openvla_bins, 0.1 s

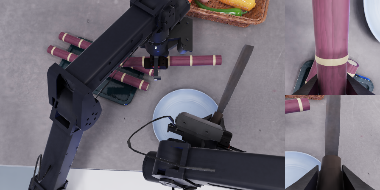R 170 60 695, 48 -51 71, 87 32 -37, 26. L 38 -92 825, 5 35 94, -4 94 -34, 28. Camera 852, -7 -36 -93

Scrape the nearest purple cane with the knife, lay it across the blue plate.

128 128 128 128 128 128 0 131 127 127 128 128 127 0
